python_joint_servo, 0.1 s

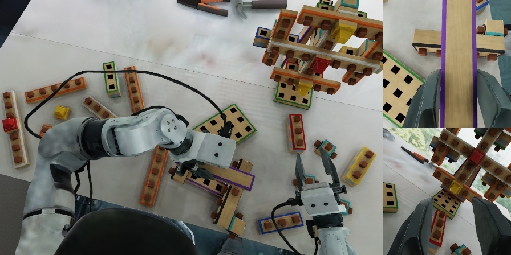R joints -30 -93 79 -8 35 -52 -40, 298 -223 156, 94 33 1, 28 -82 49, 39. L joints -80 37 -49 -19 -43 72 -49, 235 -42 127, -9 -59 -80, -99 12 1, 31. Camera 90 -33 687, 37 9 -92, 24 -97 0
right.servo_j([-0.522, -1.617, 1.374, -0.141, 0.609, -0.907, -0.707])
right.gripper.move(0.039)
left.servo_j([-1.397, 0.654, -0.852, -0.334, -0.742, 1.248, -0.853])
left.gripper.move(0.031)

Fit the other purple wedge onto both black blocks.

right.servo_j([-0.516, -1.693, 1.430, -0.175, 0.939, -0.980, -0.434])
left.servo_j([-1.482, 0.565, -0.957, -0.409, -0.702, 1.395, -0.768])
left.gripper.move(0.000)
